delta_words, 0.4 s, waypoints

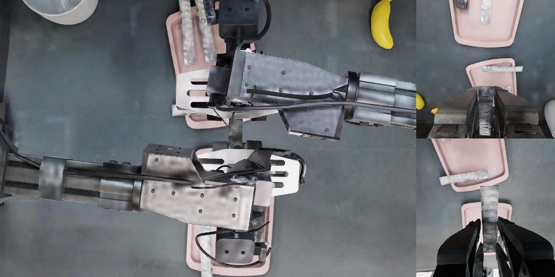R 18 673 77, 0 100 0, 100 0 -2, 19. L 17 685 18, 0 96 26, -100 -1 1, 17. Camera 854, -3 100 5, 100 3 0

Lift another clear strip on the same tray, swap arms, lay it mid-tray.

R right 0 tipaway 0 open 23 L down 1 tipaway 0 close 6
